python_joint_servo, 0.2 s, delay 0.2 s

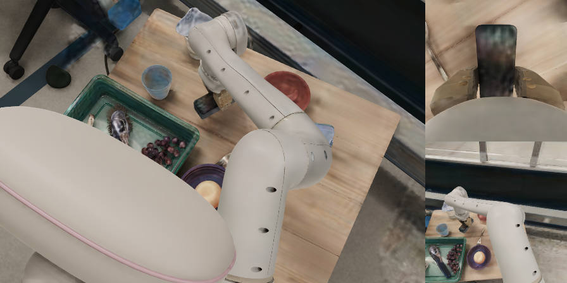R joints 16 61 53 53 -44 85 -91, 668 154 80, 0 0 -100, 52 86 0, 47. Camera 39 -147 1310, 38 19 -91, 45 -89 0
arm.servo_j([0.275, 1.057, 0.923, 0.919, -0.760, 1.484, -1.592])
arm.gripper.move(0.047)

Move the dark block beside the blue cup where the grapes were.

arm.servo_j([0.293, 1.077, 0.872, 0.944, -0.741, 1.426, -1.584])
arm.gripper.move(0.002)
